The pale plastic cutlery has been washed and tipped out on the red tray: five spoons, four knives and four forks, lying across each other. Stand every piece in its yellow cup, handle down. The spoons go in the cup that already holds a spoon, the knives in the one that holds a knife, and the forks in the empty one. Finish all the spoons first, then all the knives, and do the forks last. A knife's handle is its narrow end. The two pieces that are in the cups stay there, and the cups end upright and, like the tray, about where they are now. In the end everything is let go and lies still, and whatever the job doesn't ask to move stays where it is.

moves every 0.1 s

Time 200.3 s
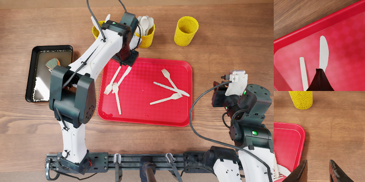C574 R574660304498560580600501501026 L486682335504600508588500452000

L498474506506496497500
L498474506506496497500
L498474506506496497500
L498476506506497497500
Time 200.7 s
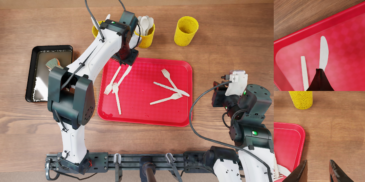C574 R574660304498560580600501501026 L486679335506599511589500454000

L498482505504498498500
L499491503
L500498502
L501498502
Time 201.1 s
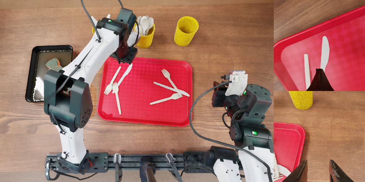C574 R574660304498560580600501501026 L486676336507599513589500455000

L501498502
L501498502
L501499502
hold
hold
